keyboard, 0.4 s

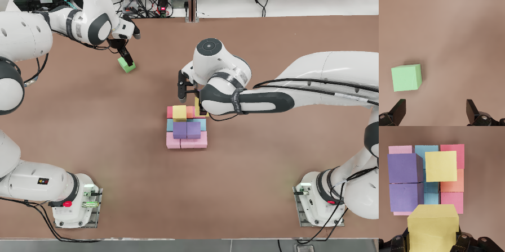R 45 847 412, -2 100 -4, -1 4 100, 56. L -307 868 666, 2 100 2, 56 0 -83, 86. Camera 1039, -1 94 35, 100 1 0

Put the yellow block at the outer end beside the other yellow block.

R> a7 f3 s4 x40 L> a28 f41 w39 q4
